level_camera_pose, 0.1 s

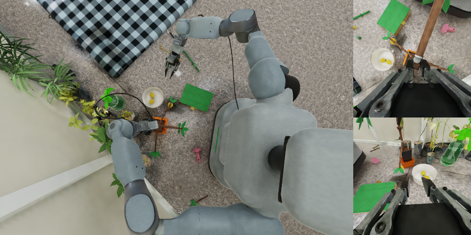R -67 1050 329, -34 52 -78, -92 0 40, 33. L -130 971 9, 38 92 8, 22 -1 -98, 14. Camera 1251, -1 100 6, 100 1 0
R483763332466552422408500540033 L467743252538592508522499402014

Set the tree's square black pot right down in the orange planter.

R483763332466552422408500540032 L468747253539592509523500403000
